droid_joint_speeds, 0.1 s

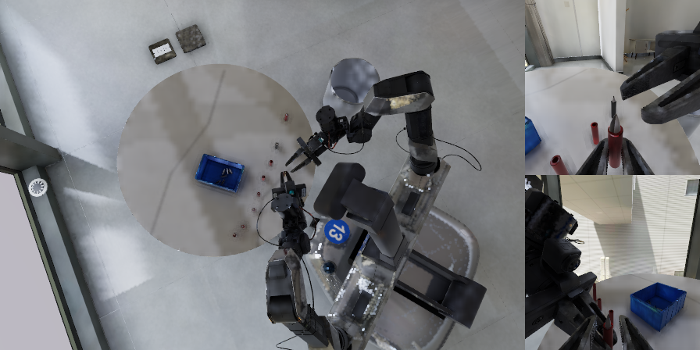R joints 29 91 -33 -59 35 -28, 339 -62 561, 37 91 -21, 93 -38 0, 22. L joints -54 104 -51 -44 12 21, 344 -35 520, 55 -67 -50, -77 -64 1, 11. Camera 313 165 1508, 9 -16 -98, -86 -51 0

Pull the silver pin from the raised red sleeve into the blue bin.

[0.06, 0.04, 0.07, -0.20, -0.04, 0.05, 0.77, 0.00, 0.00, -0.01, 0.00, 0.00, 0.00, 1.00]
